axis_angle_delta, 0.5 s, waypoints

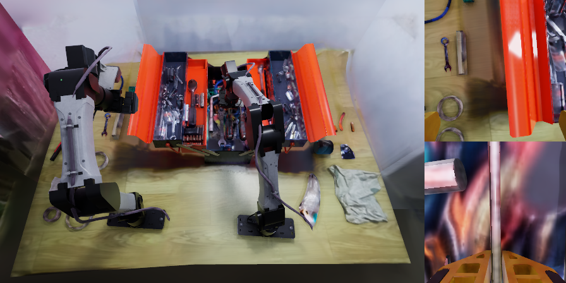R 488 -81 66, 28 6 -96, 3 -100 -5, 7. L 272 279 317, 48 1 -87, 0 -100 -1, 94. Camera -182 -37 913, 50 2 -87, 6 -100 2

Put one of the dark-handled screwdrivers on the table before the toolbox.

right position: -1.1 -0.4 7.1; rotation: -0.19 0.88 0.44 1.8; gripper: 0.0
left position: 0.0 0.0 0.0
